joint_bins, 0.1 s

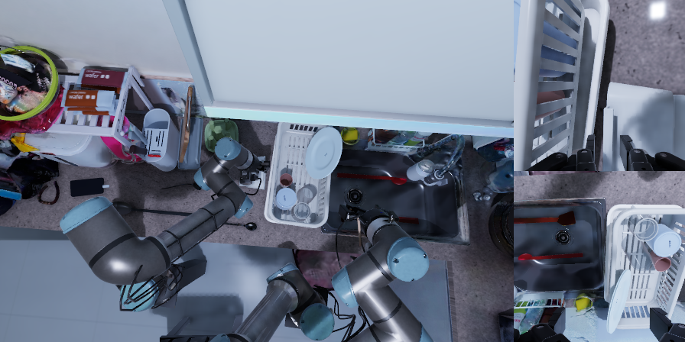R joints 46 -126 111 -95 -70 -41, 377 -357 614, 46 3 -89, -2 100 2, 88. L joints 50 -69 109 -146 -105 -49, 519 -44 302, 5 -38 -93, -12 92 -38, 30. Camera 231 -67 1472, 23 3 -97, 14 -99 0

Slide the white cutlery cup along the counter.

128 128 128 128 128 128 255 128 129 128 127 128 128 87
